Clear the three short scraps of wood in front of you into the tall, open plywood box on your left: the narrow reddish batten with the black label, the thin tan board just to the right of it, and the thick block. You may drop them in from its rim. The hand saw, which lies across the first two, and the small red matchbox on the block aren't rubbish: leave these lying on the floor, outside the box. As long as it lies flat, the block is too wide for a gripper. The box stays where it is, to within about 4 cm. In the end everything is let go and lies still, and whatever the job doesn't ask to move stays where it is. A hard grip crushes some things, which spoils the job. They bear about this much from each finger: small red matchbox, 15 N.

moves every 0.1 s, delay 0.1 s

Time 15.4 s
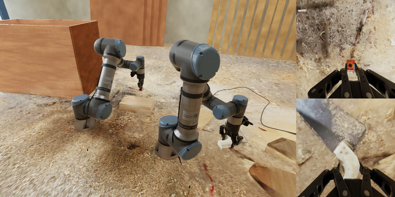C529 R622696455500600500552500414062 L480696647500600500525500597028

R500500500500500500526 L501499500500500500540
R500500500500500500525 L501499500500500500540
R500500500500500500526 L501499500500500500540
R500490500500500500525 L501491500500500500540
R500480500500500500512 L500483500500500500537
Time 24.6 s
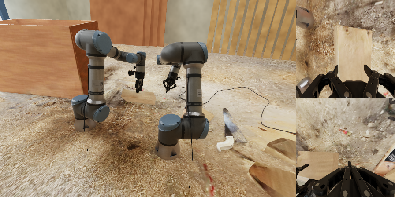C529 R543671579469587462593518467000 L479670579492594467521534592088

R584471418516494484500 L506493525488500502500
R570476431514495487500 L507493528492500502500
R557480444511496489500 L507493530495500501500
R538487463508498493500 L508494533
R524492477505499496500 L509495536
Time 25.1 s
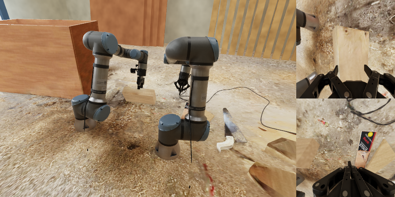C529 R564664558484595475596510474000 L481668587490590458521544588088

R513495488503500498500 L510493541505500499500
R507497494 L510491545512500497500
R504498497 L507478532523500494500
R502499499 L504466518533500492500
L499468498536500491500
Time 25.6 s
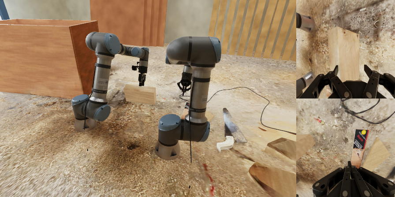C529 R568663555485596477596509475000 L484665598492595468522533592088

L496474481537500491500
L495484480527500493500
L496491483518500495500
L497496490510500497500
L498498494505500498500
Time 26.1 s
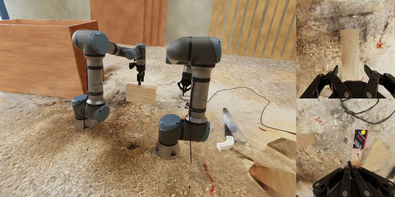C529 R568663555485596477596509474000 L483659594499600498523503597088

L499499497
hold
hold
hold
hold
